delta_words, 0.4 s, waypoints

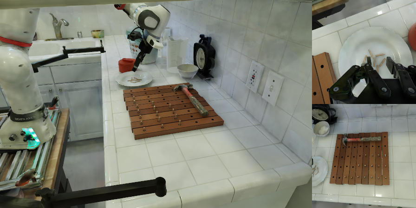R -118 420 1079, -48 88 -2, 11 8 99, 39. Camera 500, 0 52 86, 100 0 0

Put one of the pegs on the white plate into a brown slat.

R right 49 down 24 away 2 tipaway 5 ccw 6 tipleft 10 close 1
